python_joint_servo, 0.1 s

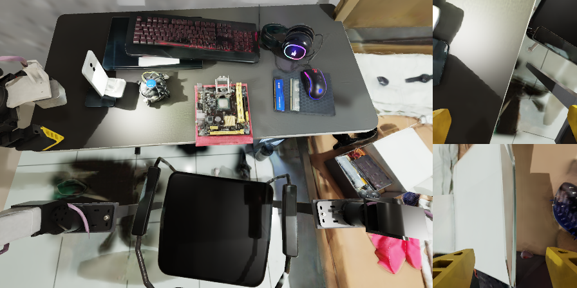R joints -101 165 114 -34 -47 -11, 28 -905 -154, 71 -19 -68, -70 -13 -70, 59. L joints 1 77 74 -83 13 68, 227 367 187, 8 -23 -97, -93 -38 1, 94. Camera 56 5 547, 29 -2 -96, -1 -100 1
right.servo_j([-1.761, 2.877, 1.991, -0.600, -0.824, -0.201])
right.gripper.move(0.059)
left.servo_j([0.011, 1.342, 1.296, -1.445, 0.227, 1.190])
left.gripper.move(0.094)

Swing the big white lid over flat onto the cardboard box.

right.servo_j([-1.700, 2.952, 2.025, -0.512, -0.817, -0.131])
right.gripper.move(0.058)
